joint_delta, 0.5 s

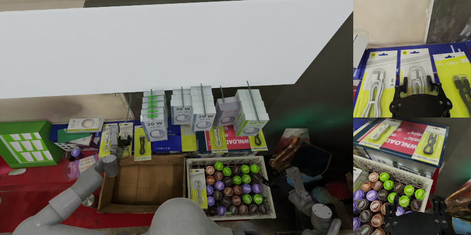R joints -50 29 77 -127 29 45 70, 263 -435 269, 76 30 -58, 38 -92 2, 71. L joints 68 107 -54 -117 -113 12 40, 518 309 227, 80 0 -61, 0 -100 0, 45. Camera 71 11 1237, 49 -1 -87, -5 -100 -2

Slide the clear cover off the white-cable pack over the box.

L480489492492486529503495
